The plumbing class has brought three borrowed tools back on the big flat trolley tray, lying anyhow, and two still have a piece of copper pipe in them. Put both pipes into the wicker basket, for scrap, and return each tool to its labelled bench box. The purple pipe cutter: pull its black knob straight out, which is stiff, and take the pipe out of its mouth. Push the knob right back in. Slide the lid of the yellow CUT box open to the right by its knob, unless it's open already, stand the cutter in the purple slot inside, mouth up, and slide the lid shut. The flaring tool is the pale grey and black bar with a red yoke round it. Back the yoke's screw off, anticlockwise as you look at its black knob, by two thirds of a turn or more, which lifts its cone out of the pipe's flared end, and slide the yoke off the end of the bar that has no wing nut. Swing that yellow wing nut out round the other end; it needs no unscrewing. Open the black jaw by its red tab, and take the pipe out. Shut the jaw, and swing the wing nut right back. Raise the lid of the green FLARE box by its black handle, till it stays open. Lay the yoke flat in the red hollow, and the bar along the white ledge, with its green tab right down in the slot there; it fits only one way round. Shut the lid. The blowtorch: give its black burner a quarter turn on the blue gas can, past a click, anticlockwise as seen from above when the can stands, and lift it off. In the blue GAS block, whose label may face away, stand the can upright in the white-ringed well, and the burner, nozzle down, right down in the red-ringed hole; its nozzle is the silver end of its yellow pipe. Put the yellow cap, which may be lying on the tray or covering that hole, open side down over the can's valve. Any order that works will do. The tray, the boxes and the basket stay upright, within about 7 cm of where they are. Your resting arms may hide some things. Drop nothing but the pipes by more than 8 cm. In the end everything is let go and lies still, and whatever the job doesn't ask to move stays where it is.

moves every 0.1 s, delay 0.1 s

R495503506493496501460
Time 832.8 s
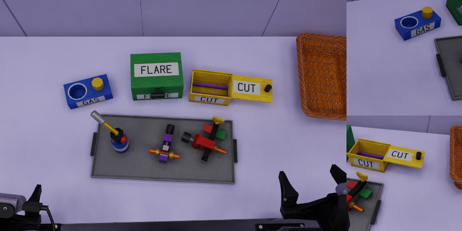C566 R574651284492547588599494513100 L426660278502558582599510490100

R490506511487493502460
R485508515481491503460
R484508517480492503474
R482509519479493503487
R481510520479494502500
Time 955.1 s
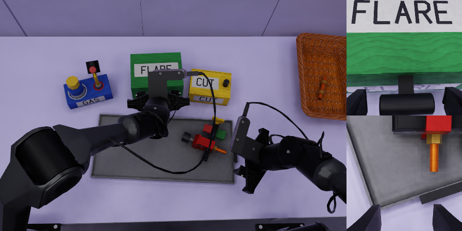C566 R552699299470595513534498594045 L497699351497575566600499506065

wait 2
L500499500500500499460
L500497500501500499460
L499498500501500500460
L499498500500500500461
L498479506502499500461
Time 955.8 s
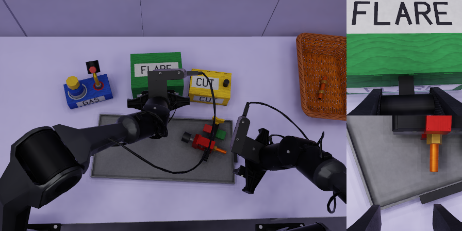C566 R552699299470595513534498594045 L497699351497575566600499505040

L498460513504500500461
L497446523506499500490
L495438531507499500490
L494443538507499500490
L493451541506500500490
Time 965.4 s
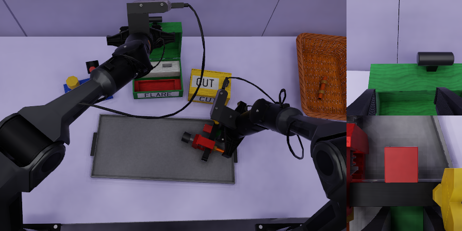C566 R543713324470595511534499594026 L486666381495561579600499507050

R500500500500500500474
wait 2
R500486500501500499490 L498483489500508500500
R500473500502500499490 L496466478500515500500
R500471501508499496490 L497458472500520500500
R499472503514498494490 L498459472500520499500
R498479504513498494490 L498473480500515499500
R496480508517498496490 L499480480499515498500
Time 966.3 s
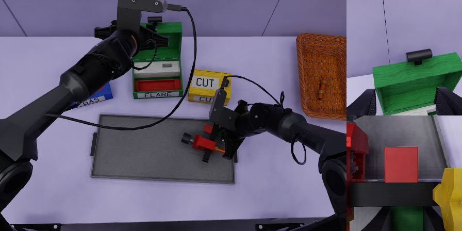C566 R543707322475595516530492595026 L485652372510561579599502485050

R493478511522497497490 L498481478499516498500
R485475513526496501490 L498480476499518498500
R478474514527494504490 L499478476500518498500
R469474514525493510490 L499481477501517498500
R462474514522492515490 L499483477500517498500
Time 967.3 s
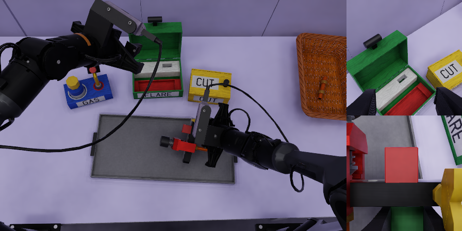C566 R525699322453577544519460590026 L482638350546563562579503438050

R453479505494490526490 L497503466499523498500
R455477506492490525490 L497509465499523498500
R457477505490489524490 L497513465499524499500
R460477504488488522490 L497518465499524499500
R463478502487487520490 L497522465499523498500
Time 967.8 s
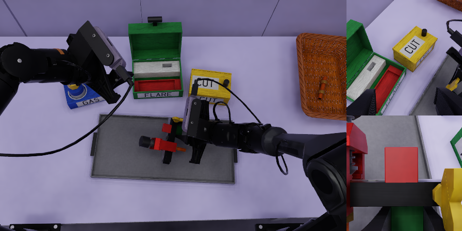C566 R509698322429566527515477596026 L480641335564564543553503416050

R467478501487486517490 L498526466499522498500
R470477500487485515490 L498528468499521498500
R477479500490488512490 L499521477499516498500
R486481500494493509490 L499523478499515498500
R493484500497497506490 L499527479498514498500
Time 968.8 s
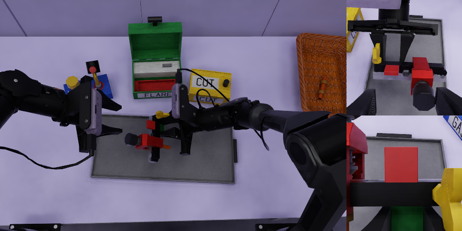C566 R498695321417555501499496600026 L477662314575566508507505400050

R497491502 L501514494497504497500
R498493502 L501511495496503498500
R499495502 L501510496496502498500
R500497502 L501510496496501498500
R500497501 L501511496496501498500
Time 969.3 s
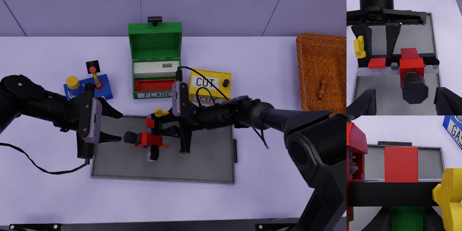C566 R497693321415553500498497600026 L477667311575566503500505400050

R500498501 L501510496496501498500
L501507498496500498500
L501505499496499498500
L501503500496499497500
L501503500496499497500
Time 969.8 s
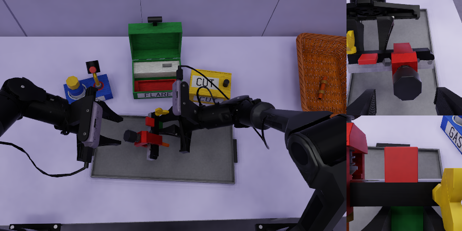C566 R497692322415552501499497600026 L476669310575566501497505400050

L501503500496499498500
L502502500496498498500
L502502500497498498500
hold
hold
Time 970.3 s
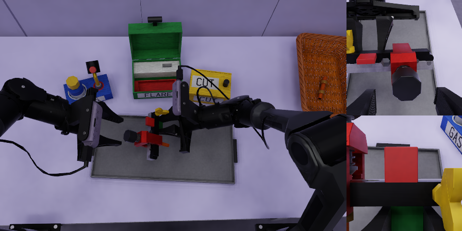C566 R497692322415552501499497600026 L477670310576565500497502400050

hold
hold
hold
L505504499
L510507499
L512509500500499500500
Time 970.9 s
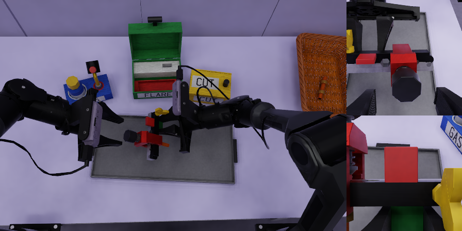C566 R497692322415552501499497600026 L477670310577564499498501400050

L509507501
L508506502
L508506502502499500500
L508507502
L508507501
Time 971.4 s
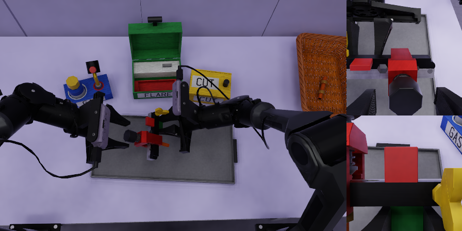C566 R497692322415552501499497600026 L481673309577563499500499400050

L508506501
L508506501
L505504502
L503503502
L501501502
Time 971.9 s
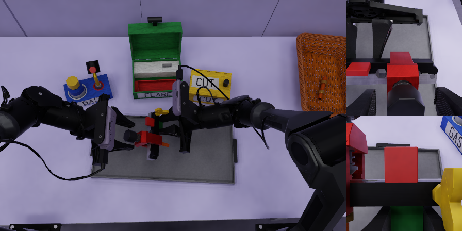C566 R497692322415552501499497600026 L483675309577563500500499400050

L501501502
hold
hold
hold
hold
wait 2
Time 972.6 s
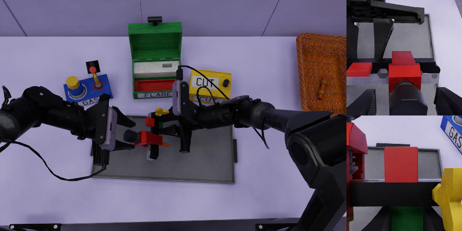C566 R497692322415552501499497600026 L483675310577564500500501400050

L500500500500499500460
L500500500500499500460
L500500500500499500464
L500499499500500500473
L500499499500500500473
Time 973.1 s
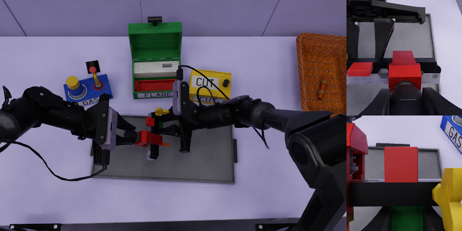C566 R497692322415552501499497600026 L484675310577564501500501400028

L500499499500500500473
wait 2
R501499500503503500490 L500500500483485499490
R503497501506506500490 L500500500466471499490
R504496502510508500490 L499500500453461499490
R504496504511510500490 L499499501449457499490
R504496504511510500490 L498500501448457499490
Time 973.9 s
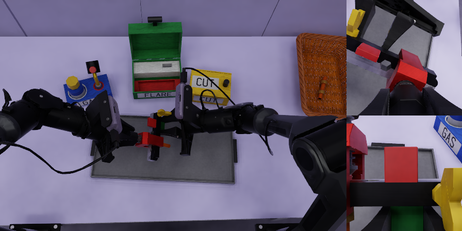C566 R498691321415552509505490599026 L484675310577564501530466411028

R504496504511510500490 L498499501447456499490
R504495503511510500490 L499499500447456498490
R504495503511510500490 L499498500447456498490
R504495503510510500490 L499498500448457498490
R504495502510510500490 L500498500448457498490
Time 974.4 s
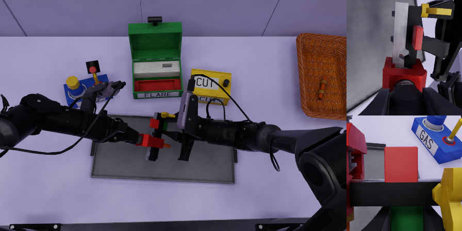C566 R500690322417548528518475595026 L483676310576564503564424488028

R504496501510510500490 L501498499448457498490
R504496500511509500490 L501498498448458498490
R503495499511508500490 L501497498448458498490
R502495498511508501490 L501496497449459498490
R502495497511508501490 L502496497449459498490
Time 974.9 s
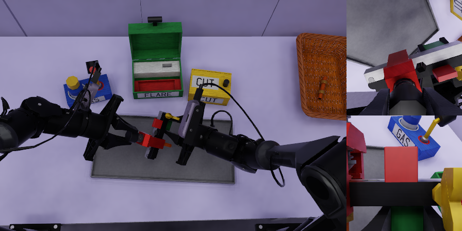C566 R502688322422543546531462587026 L483677311576565503540450577028

R502495497511508501490 L502495498449459498490
R501495497511507501490 L502495499449459498490
R501495498511507501490 L501495500450459498490
R500495497511507501490 L501495500449459498490
R500495495511507501490 L501495499449459499490
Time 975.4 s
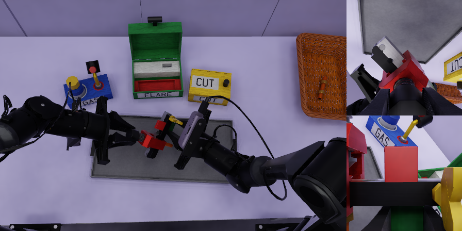C566 R505687322429535562542450576026 L483677310576565503481518596028

R498497496508504501490 L501495500466473499490
R497498497505501501490 L501496500483487500490
R496500497 L500497500496498500490
R495501496 L500498499
R495501496 L500498499
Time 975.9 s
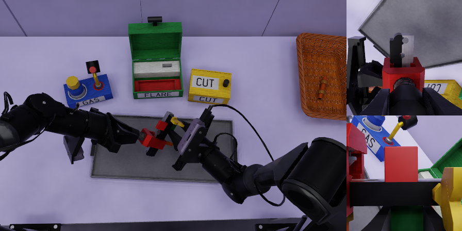C566 R506685322434529569547444568026 L483676310576565503454551573028

R494501496 L500498499
R495501496 L500498500
R496500497 L500498500
R497500498 L501498500
R497500498 L501498500
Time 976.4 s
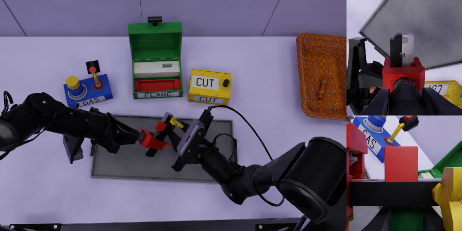C566 R505685321433528569547444568026 L483676309575566502455550574028

R498500499
R498500499
R498500499
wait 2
R499510493493498498490 L501507496493499498490
R498520487486497497490 L500515491486497497490
R499529481481496496490 L500522487481496496490
R500532478479496495490 L501525484478495496490
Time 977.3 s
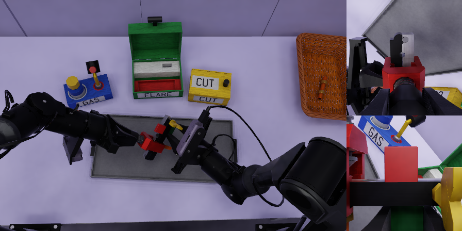C566 R505689319432534565546450573026 L482679308576565497455556570028

R501530478480496495490 L501524484479495496490
R501526480482496495490 L501521486481496496490
R502522483485497496490 L501518488484496496490
R502514489490498497490 L501511492490497497490
R501511491492498497490 L501509494492497497490
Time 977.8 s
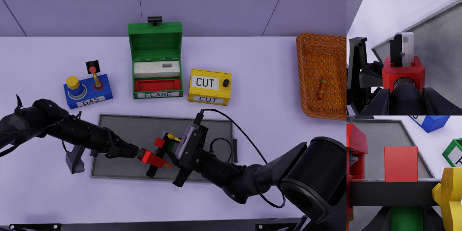C566 R505699311431551552540468586026 L482687302579559485455573552028

R501511492493498497490 L501509495493497498490
R501511492493498497490 L501509495493497498490
R501510493494499497490 L500509495493497498490
R501510493495499497490 L500509496493497498490
R501509493495499497490 L500509496493497498490
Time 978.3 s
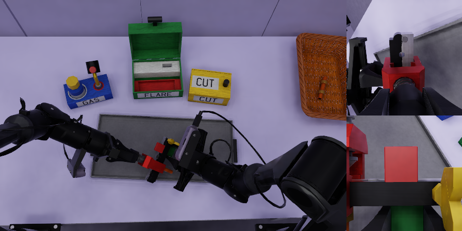C566 R505702308431556546539475589026 L482690300580556481456578545028

R500510493494498497490 L500509495493497499490
R500508494495498498490 L499507496495497499490
R500506496497499498490 L499505498496497499490
R500503498 L500503499498498499490
R500502499 L500502500
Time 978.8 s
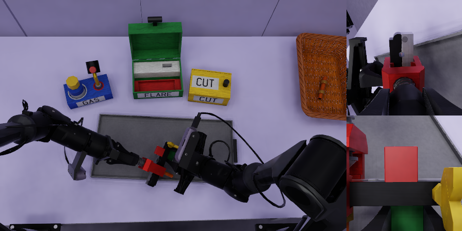C566 R505705306432560542538479590026 L482692298581555479456580541028

R500502499 L500502500
R500502499 L500502500498498499490
hold
hold
hold
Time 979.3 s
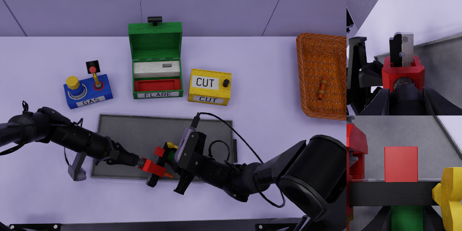C566 R505705306432561541537480591026 L482693298582554479456581539028

hold
hold
L500499501500500500530
L500499501500500500530
L500500500500500500524
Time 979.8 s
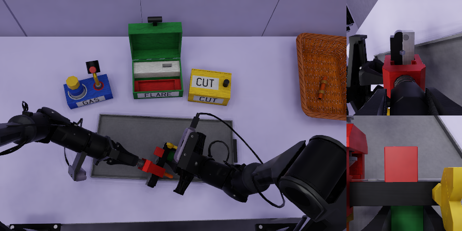C566 R505705306432561541536479591026 L483692299582553480457582538042

R502499504 L498502498500501502505
R502499504 L497503497
R502499504 L497503497
R502499503 L497503498
R501499503 L493498498
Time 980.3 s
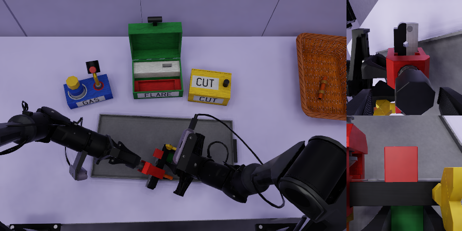C566 R505706305432562540535479591026 L483692299583552480457582537056

L488493499
L484488499
L482485498
L488489497
L494494497
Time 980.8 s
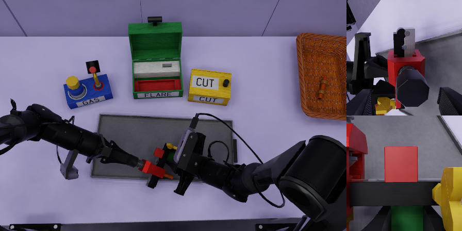C566 R505706306433561541536479591026 L478689299582554480456581538056

R496498502498505505490 L498497499
R493496505496511510490 L499498499
R491495507494516513490 L488491496503495499500
R491496508493518515490 L476485493506490499500
R491496508493519515490 L470483492510485499500
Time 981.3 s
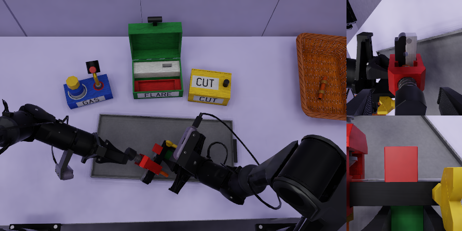C566 R503704307431556546548487587026 L475687298582554484455581538056

R491496509493519515490 L470485492513483500500
R491496509493519515490 L474486497516484501500
R491496509493519515490 L477487505518484502500
R491495509493519516490 L484485521521488503500
R491495508493519516490 L490483532522493504500
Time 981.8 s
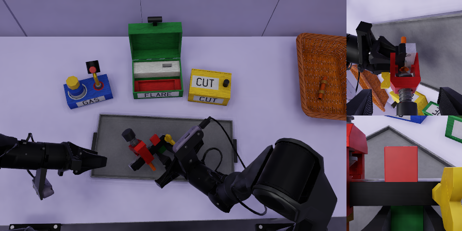C566 R498702311434547559569508572026 L464679297583555512446572543056

R493496507494517513490 L501486540519499504500
R494497506495515511490 L509487544516504503500
R496498505495513510490 L515490545513507502500
R497499504497509507490 L512495533508505501500
R497498504497509507490 L516498532507505501500
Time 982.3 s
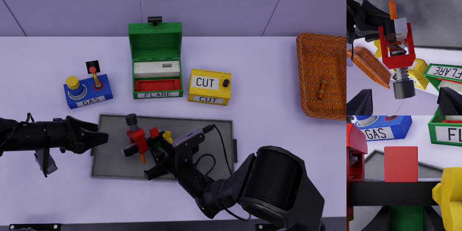C566 R495701313440541569580527554026 L465674311581554522445558560056

R496498504497510507490 L520499534507506501500
R495498503497510507490 L522499537508507501500
R497498502497508506490 L518499531507505501500
R496498504496511508490 L510500519504502501500
R493498505495514510490 L505501510
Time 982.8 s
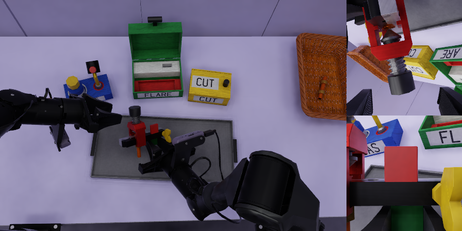C566 R493699315445538574583538541026 L472673323582553519450551570056

R491498505494517513490 L502502506
R493498505493518513490 L501502505
R494499505492518513490 L501503504
R493500505492517513490 L501502504
R496503501494511508490 L500502504
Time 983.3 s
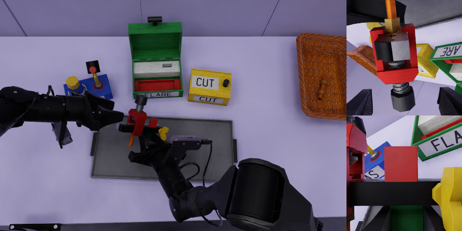C566 R489696319457534584580558517026 L473673324582554519450550571056

R496504500494510506490 L500501503
R495505499494509506490
R494504500494509506490
R494504500494510507490
R493504499494510507490
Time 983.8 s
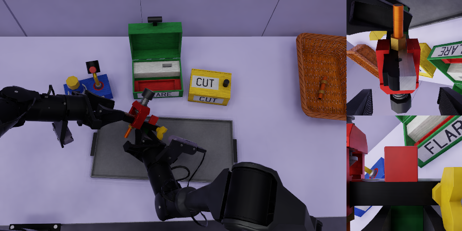C566 R487695321467534588571570500026 L473673325582554520450551570056

R493504499494510507490
R495505497496505503490
R497505496497501500490
R498506495498499497490
R497506495498498497490
